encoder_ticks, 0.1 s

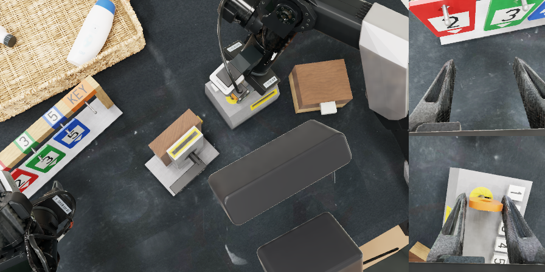R joints 28 118 -132 74 17 -78, 382 -94 95, -11 48 -87, 97 23 0, 39. L joints -4 71 -55 8 7 -8, 373 305 122, 61 1 -79, 9 -99 6, 61. Camera 199 76 817, 18 -10 -98, -49 -87 0
2365,3391,547,2892,2240,1159,39,2005,2860,1422,2140,2132,1959,61

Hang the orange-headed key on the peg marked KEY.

2359,3396,500,2931,2248,1153,39,2005,2860,1422,2140,2132,1959,60
